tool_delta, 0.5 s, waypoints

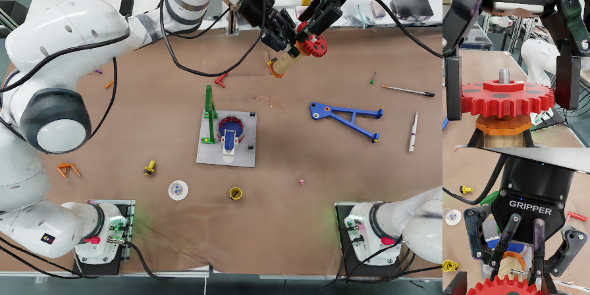R 178 400 433, -48 87 -1, 26 16 95, 71. L 180 455 425, 75 44 -50, -42 -26 -87, 36. Camera 930, -3 94 33, 100 3 0

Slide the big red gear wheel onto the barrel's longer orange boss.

R500500513500501500461 L501500501500500500464
